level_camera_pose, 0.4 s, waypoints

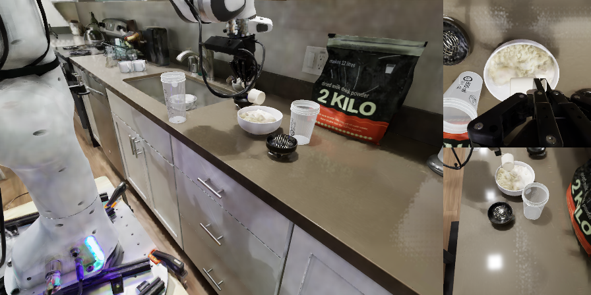R 85 239 804, 15 98 12, -63 0 78, 3. Camera 415, 0 51 86, 100 0 0
R521560451515598512437500578003

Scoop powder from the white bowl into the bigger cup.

R530574447512598518435495576000
